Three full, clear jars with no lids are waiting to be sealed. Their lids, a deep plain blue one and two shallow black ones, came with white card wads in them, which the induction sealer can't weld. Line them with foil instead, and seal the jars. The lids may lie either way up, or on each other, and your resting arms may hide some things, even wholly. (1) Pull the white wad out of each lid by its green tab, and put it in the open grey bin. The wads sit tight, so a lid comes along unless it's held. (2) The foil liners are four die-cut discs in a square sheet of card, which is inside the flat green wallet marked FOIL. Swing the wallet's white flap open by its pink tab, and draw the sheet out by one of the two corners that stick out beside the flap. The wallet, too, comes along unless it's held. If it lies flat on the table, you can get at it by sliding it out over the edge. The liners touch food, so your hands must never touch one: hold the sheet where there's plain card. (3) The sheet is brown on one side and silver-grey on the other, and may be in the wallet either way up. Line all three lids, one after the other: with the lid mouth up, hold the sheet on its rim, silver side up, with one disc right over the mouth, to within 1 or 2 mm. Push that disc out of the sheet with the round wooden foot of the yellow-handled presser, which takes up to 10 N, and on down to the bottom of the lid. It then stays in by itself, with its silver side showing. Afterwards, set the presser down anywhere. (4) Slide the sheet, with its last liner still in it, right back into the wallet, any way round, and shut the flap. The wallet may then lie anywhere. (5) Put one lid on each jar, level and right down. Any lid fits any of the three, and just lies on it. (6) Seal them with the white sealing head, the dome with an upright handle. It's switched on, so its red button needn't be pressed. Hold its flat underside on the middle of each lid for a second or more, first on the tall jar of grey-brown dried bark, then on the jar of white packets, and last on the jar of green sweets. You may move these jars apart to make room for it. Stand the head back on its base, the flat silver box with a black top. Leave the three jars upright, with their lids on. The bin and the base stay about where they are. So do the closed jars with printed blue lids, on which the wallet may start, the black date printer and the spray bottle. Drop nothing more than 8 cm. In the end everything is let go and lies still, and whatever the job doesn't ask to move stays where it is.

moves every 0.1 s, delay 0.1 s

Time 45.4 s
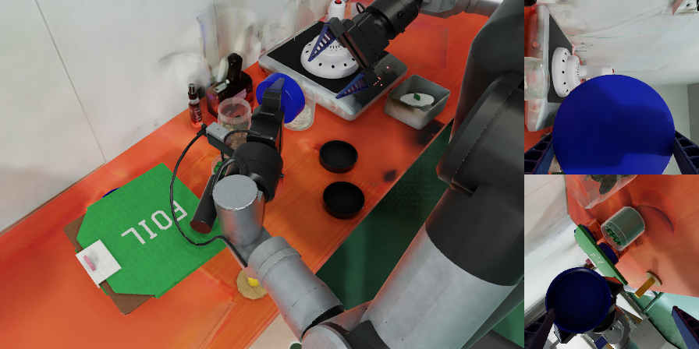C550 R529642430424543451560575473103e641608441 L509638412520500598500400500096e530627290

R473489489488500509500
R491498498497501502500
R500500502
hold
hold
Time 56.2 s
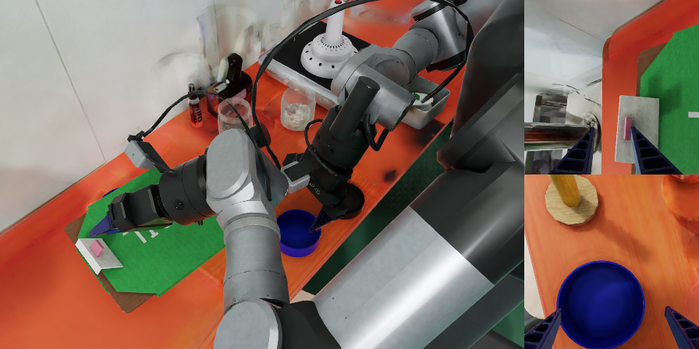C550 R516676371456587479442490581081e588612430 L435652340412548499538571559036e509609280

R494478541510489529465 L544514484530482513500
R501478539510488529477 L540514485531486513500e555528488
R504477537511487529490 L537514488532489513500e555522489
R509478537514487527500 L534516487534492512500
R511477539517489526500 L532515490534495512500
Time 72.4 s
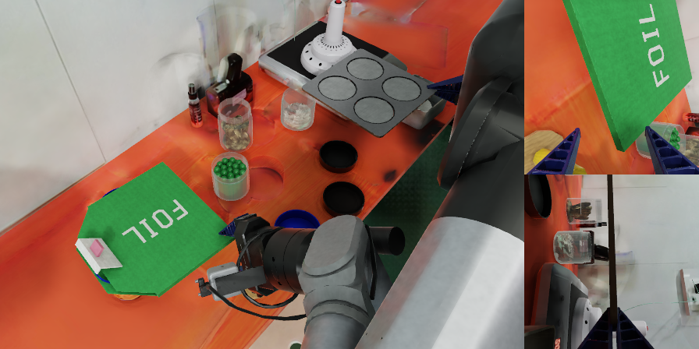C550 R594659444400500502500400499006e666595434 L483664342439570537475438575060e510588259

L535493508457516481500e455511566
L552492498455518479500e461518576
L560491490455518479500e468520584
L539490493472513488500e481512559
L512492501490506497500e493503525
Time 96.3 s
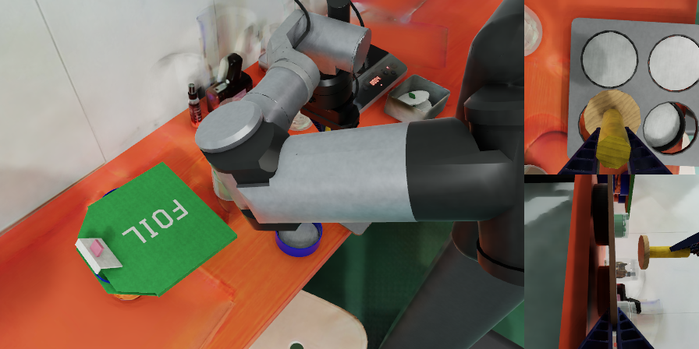C550 R580687405400500493500400499006e649624409 L536660406520594528581500441023e497593329

hold
R500498500
R500496500
R501498499
R501500498
R501502499
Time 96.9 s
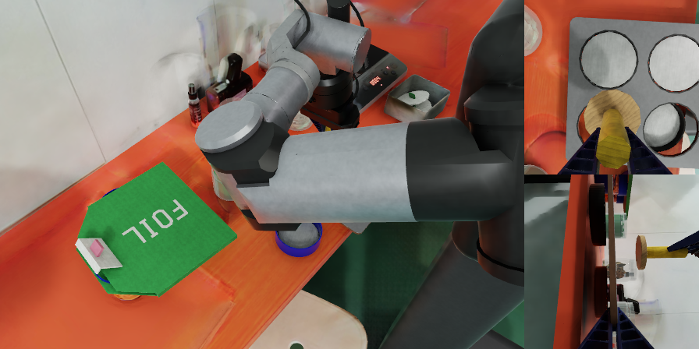C550 R579686405400500493501400499006e649624410 L536660406520594528581500441023e497593329

R501504499
R500503500
hold
hold
hold
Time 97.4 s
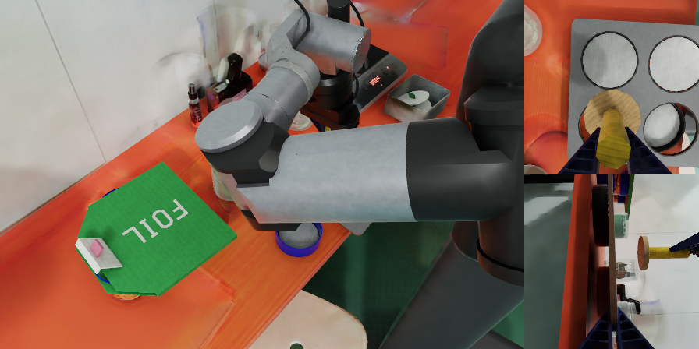C550 R580687405400500493500400500006e649624409 L536660406520594528581500441023e499593332

hold
L510508514
L520515529
L527518536
L523519535
L514522522
L506523509
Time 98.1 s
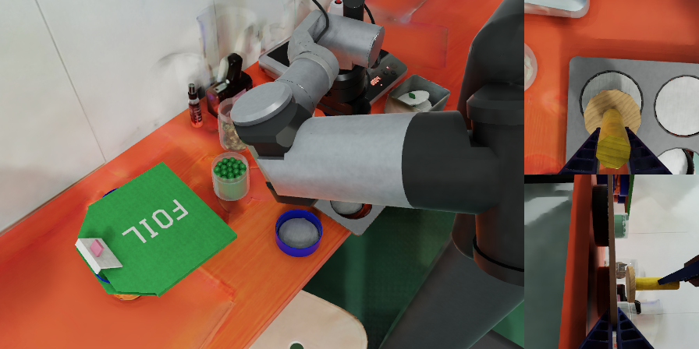C550 R580687405400500493500400500006e649624409 L545668420521594527581500441023e506596342

L501515502
L503505501
L502500502
L502499501
L502499501
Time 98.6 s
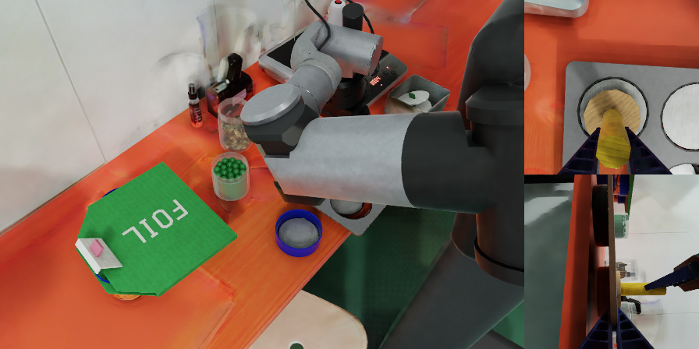C550 R580687405400500493500400500006e649624409 L546673421520594527581500441023e509598343

L502499501
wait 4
L500503500
L500506500
L500509499
L499510499
L499510499
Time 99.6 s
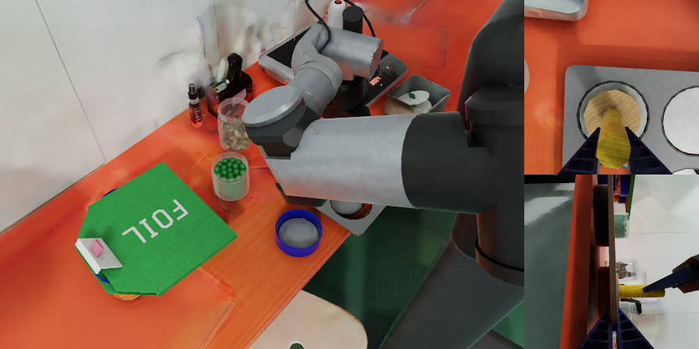C550 R580688405400500493500400500006e649624409 L546675421521594528581500441023e510599343

L499510498
L500506498
L500506498
L500508499e499496502
L500507499e498495502
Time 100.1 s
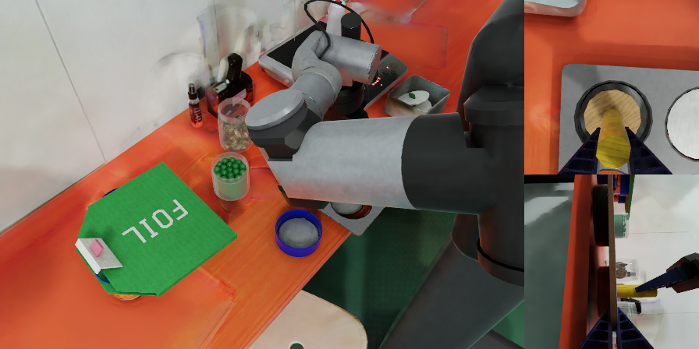C550 R580688405400500493500400500006e649624409 L547679422521594528581500441023e510600343

L497504498
L497504497
L497504497
L497503497
L497503497
L497504497
L497504497
L497503497
L497494497
L497484497
L497476499
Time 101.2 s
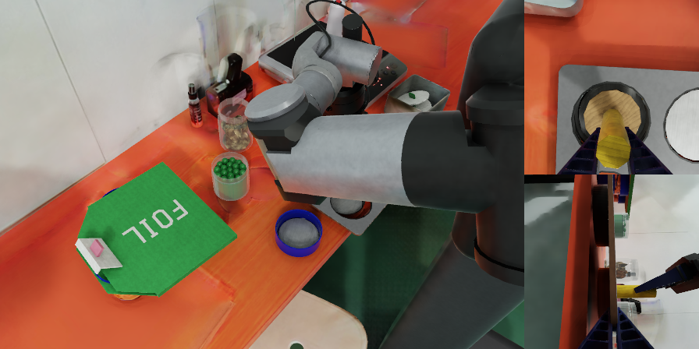C550 R580688405400500493500400500006e649624409 L547676421521594527581500441023e508599342

L498474501
L480485485505485497490
L463495471511470494490
L456503459514465494490
L465499462517467494490
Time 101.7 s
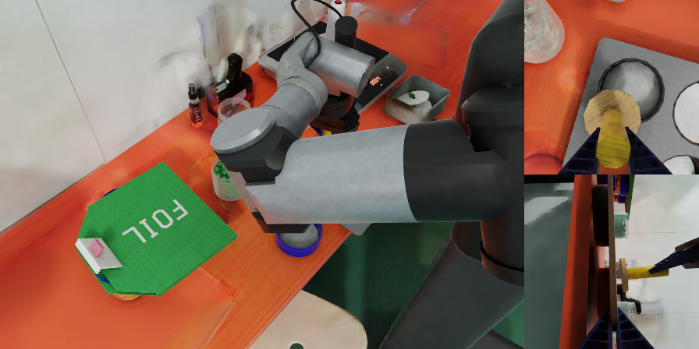C550 R580688405400500493500400500006e649624410 L533670413512588547596502473023e501600325

L464499460512466496490
L461500459507465498490
R500486500 L460500461501465499490e515518460
R500473500 L459502459495465498490e514515476
R494461508 L459500462490464494490
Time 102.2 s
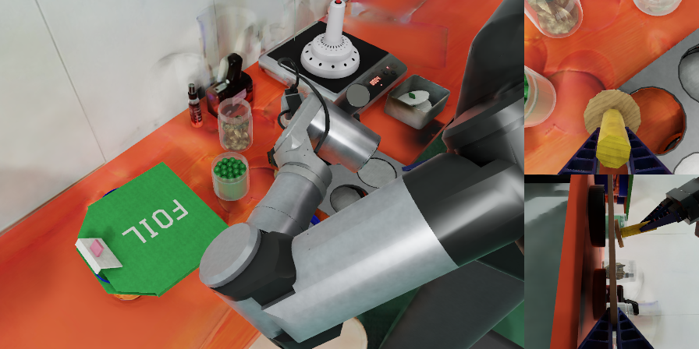C550 R579684405400501493500400498006e652621413 L514670395483582554595500530023e501608299

R484455515 L458501462486465492490
R478452522499502502495 L456507463487465491490
R477456521499502501495 L456510465489465491490
R476459523499502501495 L473519478494479495490
R475461525499502500495 L491524493498494499490
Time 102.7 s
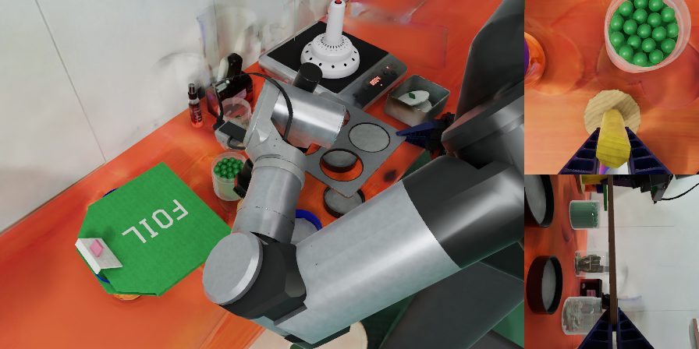C550 R571664414400500495500400499006e662605429 L493673377472593523561499579023e502609299

R473463528499502500495 L503522498
R472464529499502501495e502479516 L501515497
R470469531500502501495e499484513 L500507498500500500524
R470473533500503501495 L500503498500500500524
R467483535 L500501499499500500518
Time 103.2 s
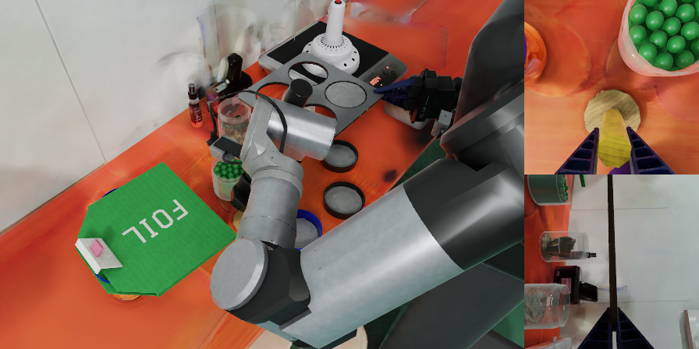C550 R556646431400501500499400500006e662594439 L493680376473594521559499580042e504611298

R465491536500502501495
R479497523
R493498507
hold
hold
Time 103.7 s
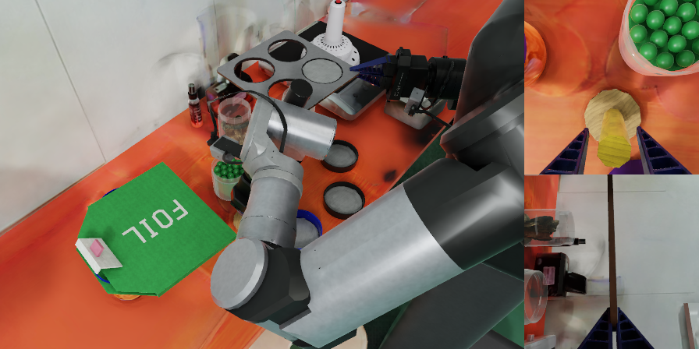C550 R547644440400499501501400499006e659594442 L493680375473594521559500580045e504611298

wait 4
L503488497
L507476495
L506469496
L507470496
L504481489513494507494
L502492482525489514494e520502436
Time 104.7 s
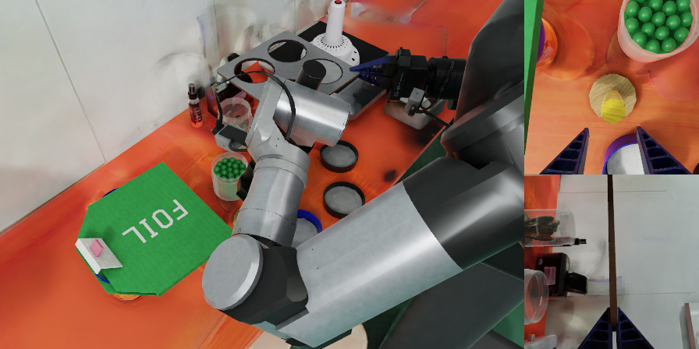C550 R547644440400500501500400499006e659594442 L495669373470592523558498582044e504609294

L512502468528487511500e537502419
L516502466529485507500
L513503463529483505500
L510504463529483504500
L506505463528482503500
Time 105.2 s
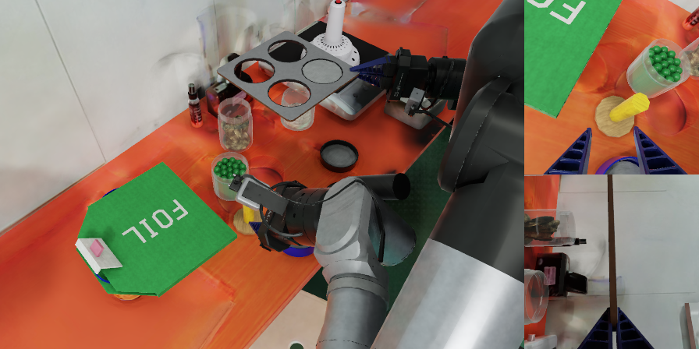C550 R547644440400500501500400499006e659594442 L497666361442562554537461584040e525608261

L502506462528480502500e579495470
L496506465529481500500e573499485
L492507468526482499500
L493505478517488500500e528503501
L490505481520489499500
